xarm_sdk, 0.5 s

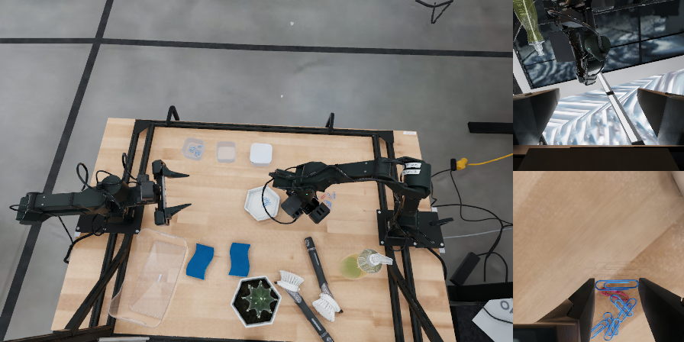R 67 -136 37, 0 -1 -100, 72 70 -1, 30. L 37 219 202, 17 -99 3, 97 17 17, 80. Camera -253 18 1052, 39 0 -92, 5 -100 2
right.set_servo_cartesian([67.3, -136.4, 37.3, -179.5, 0.2, 134.2])
right.set_gripper_position(319)
left.set_servo_cartesian([37.0, 219.4, 202.0, 79.3, 80.3, -1.0])
left.set_gripper_position(850)

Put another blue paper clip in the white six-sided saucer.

right.set_servo_cartesian([78.9, -34.3, 43.9, -179.7, 0.1, 128.3])
right.set_gripper_position(0)
left.set_servo_cartesian([36.8, 219.4, 202.1, 79.3, 80.3, -1.0])
